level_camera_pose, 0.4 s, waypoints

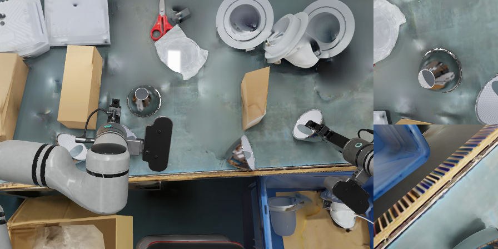R 333 818 211, -18 84 51, -77 -44 46, 55. L -159 735 215, -17 86 48, -14 46 -88, 64. Camera 864, 1 96 27, 100 -1 0
R583704303482584551423456546055 L460684304483586548486546412064

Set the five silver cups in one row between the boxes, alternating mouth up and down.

R583704303482584551423456546052 L443679295501593538460535415064
